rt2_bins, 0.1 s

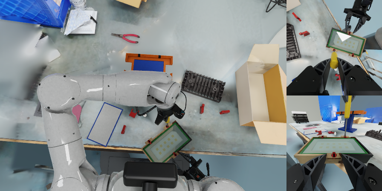R 113 -148 43, 70 62 -34, 66 -75 0, 42. L 280 -79 190, -15 -17 -97, -86 51 4, 22. Camera 99 18 1038, 31 2 -95, 5 -100 0

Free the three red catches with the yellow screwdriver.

0 128 128 128 128 128 128 255 127 127 128 129 131 151 255
